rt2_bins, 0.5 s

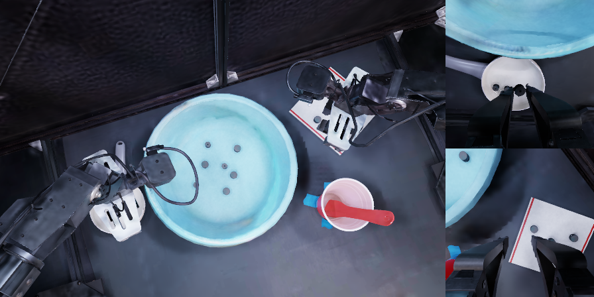R 252 -161 98, 15 17 -97, 74 -67 0, 30. L 220 267 104, -3 2 -100, -99 -17 2, 13. Camera 132 98 751, 19 -6 -98, -31 -95 0

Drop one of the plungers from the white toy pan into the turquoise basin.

0 134 115 102 128 129 124 127 127 90 135 128 128 128 255
